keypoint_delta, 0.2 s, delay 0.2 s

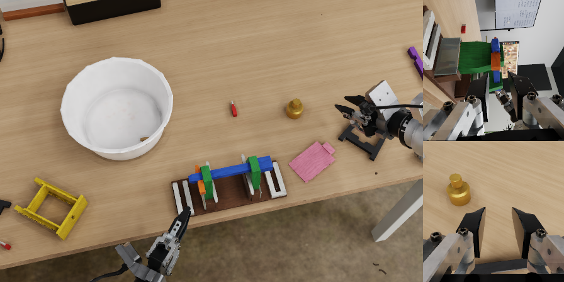R 277 940 563, -50 57 65, 77 -6 64, 29. L -46 913 311, 45 0 89, -1 -100 0, 22. Camera 1010, 0 89 45, 100 0 0

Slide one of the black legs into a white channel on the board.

R493520456552491556579491525 L500500500500496500500505500
